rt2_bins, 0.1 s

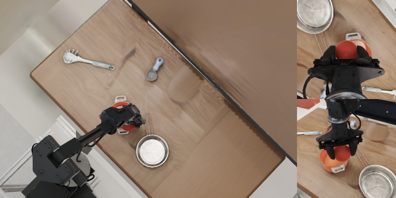R 201 -22 78, -2 1 -100, -65 76 2, 41. Camera 119 -182 1372, 13 13 -98, 68 -73 0

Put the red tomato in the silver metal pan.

0 128 122 128 128 128 126 115
